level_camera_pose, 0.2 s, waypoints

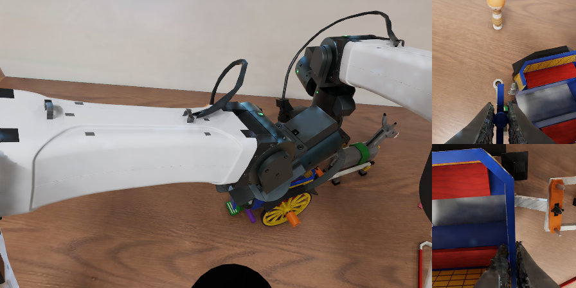R 197 443 381, 0 100 1, 93 0 37, 5. L 49 397 340, -10 70 70, 99 0 13, 11. Camera 567, 2 71 70, 100 -3 0
R549611345500600501593500537005 L512599335490570570599500513011

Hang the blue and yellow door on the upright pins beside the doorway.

R549611345500600500593500537001 L515599336491571570599500512000
